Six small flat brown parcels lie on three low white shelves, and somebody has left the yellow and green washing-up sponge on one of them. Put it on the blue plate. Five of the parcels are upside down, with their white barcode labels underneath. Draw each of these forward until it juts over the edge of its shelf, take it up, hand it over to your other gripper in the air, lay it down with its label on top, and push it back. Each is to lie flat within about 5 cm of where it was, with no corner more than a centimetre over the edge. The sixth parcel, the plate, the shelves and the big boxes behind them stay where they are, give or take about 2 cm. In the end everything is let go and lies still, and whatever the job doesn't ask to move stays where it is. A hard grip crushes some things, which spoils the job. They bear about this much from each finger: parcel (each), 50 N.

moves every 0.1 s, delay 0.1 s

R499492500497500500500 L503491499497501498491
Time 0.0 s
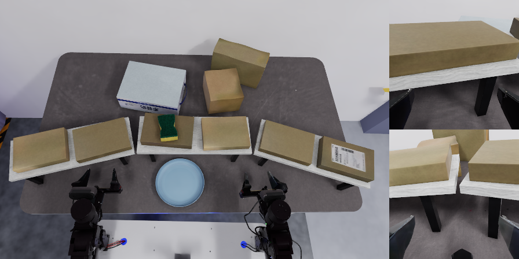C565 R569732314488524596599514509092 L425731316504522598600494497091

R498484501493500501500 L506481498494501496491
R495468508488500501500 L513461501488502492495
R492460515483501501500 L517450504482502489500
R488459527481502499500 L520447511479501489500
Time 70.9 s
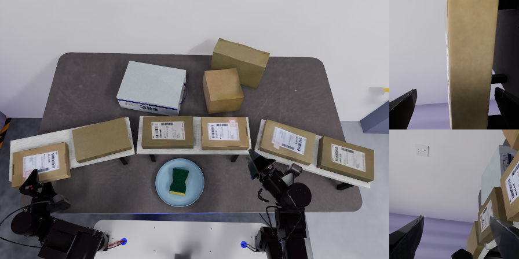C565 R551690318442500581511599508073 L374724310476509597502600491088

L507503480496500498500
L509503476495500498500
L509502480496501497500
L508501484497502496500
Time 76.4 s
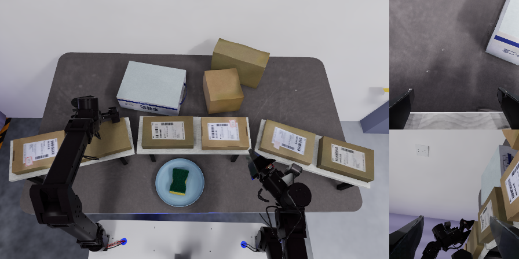C565 R551690318442501581511599507073 L415728369487579560597498525091

R473495494486497500500 L507498478
R462496490480497496500 L508501473
R455498489486495484500 L509502469
R453502490494494473500 L509502468
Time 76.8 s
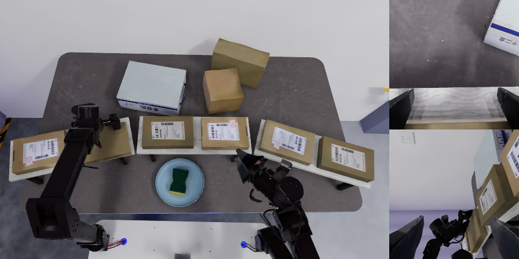C565 R538686315437516576514599491073 L417727361487578561597498524091

R445502493512489461500 L508503472
R439501496525485455500 L506503476
R434502500535482454500 L503503484
R431502501540480455500 L502504491
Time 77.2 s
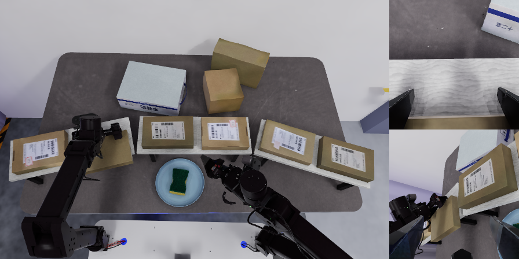C565 R514687312436536568558581512073 L419726352487577562597497524091

R430505501544479459500 L501498497
R429507500546479461500 L500492499
R430513499547480463500 L498479505501505501480
R431516498548480464500 L495468512503509501480
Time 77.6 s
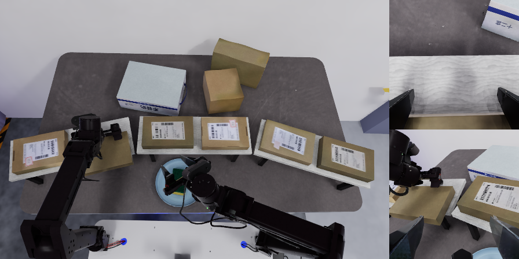C565 R486692311436534569576522561073 L419724352487578561597498523087

R435524497550481464500 L490461517511522505489
R437528496552482464500 L487461518518532509500
R443535497554484464500 L485455516525538518500
R449539499555486464500 L485450513529540524500
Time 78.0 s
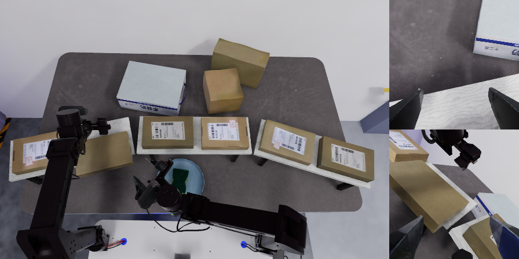C565 R462706310432523569550446568073 L414710358500566575600503498072

R458541504554489466500 L485446505532537531500
R465541507553491468500 L486446498533535536500
R476528508539495478500 L489447489534531541500
R485516508526497486500 L491449482534528544500
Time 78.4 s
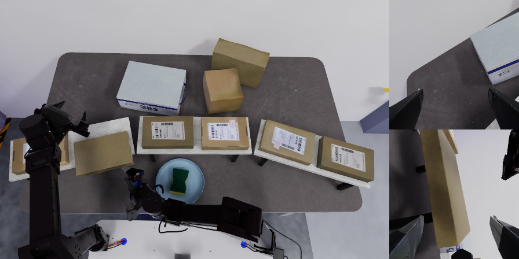C565 R447724311429510569507403522073 L406690359517536592582547467072

R492502505513498495500 L494453474534524548500
R496501501506499499500 L497457470534522550500
R497502499 L501467470529518546500
R498503499 L503475471525514542500
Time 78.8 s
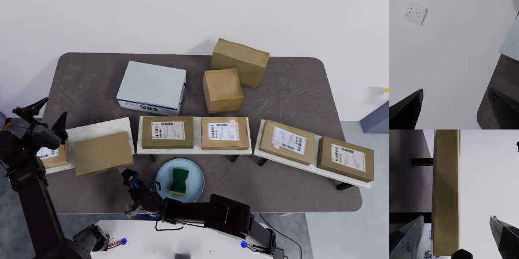C565 R444725313428504570499400504073 L401672350530509595531593482072

R498504498 L505487481515509526500
R498504498 L505496490507505513500
R498503499 L503502496501503504500
R499501499 L502503498
